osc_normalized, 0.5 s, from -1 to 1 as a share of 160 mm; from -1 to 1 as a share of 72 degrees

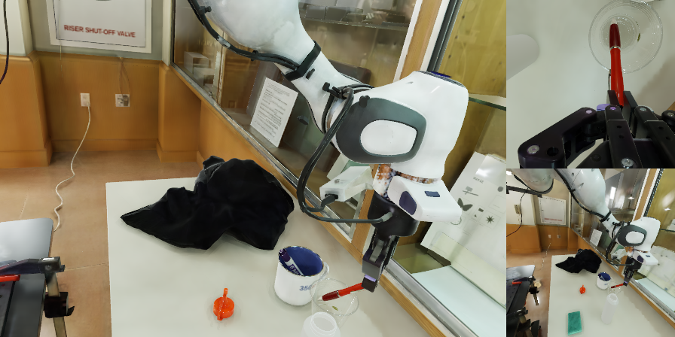R 702 -160 156, -3 -2 -100, 87 49 -3, 10. Camera 284 -464 545, 43 81 -41, 90 -42 12

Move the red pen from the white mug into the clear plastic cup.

[0.000, -0.002, -0.157, 0.002, -0.005, 0.002, 1.00]
